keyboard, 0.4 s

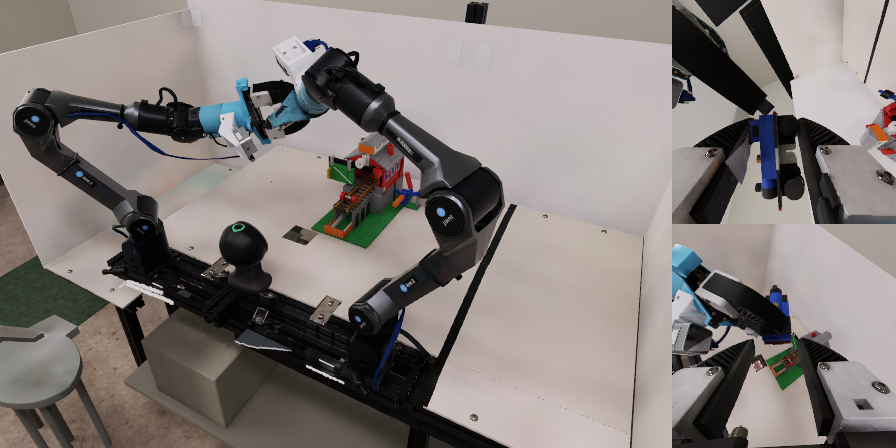R -59 330 861, -22 50 84, 83 -35 43, 57. L -71 340 897, 99 -16 -3, 16 90 41, 53. Camera 840, 0 57 82, 100 0 0

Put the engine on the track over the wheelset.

R> a5 f9 w10 x1 L> x40
